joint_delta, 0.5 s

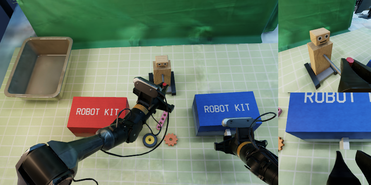R joints 28 70 -27 -32 23 50, 256 -220 76, 53 4 -85, 7 -100 -1, 34. L joints -41 104 -53 -17 -30 12, 408 1 157, 82 -50 -30, -52 -86 1, 11. Camera -2 5 851, 49 10 -87, 5 -100 -8

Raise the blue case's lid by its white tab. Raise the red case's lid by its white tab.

R500500500500500500501 L500509505500491500489
